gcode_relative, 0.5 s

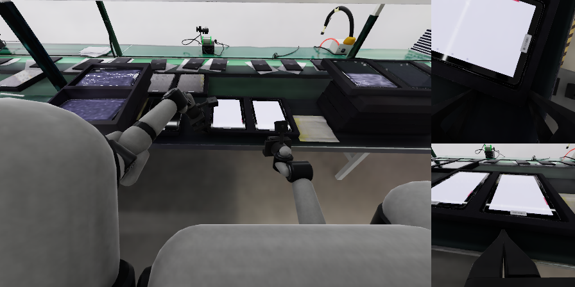R 566 -172 4, 92 9 -37, 10 -99 1, 0. L 640 104 15, 17 -46 -87, -96 -29 -4, 90. Base. Camera 65 61 499, 69 0 -72, 0 -100 1

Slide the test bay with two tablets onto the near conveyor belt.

T1 G91 G1 X1.4 Y-6.5 Z1.6 A0.3 B0.0 C0.0 S0.0
T2 G91 G1 X1.3 Y-15.2 Z0.7 A-0.5 B-0.2 C0.0 S89.4
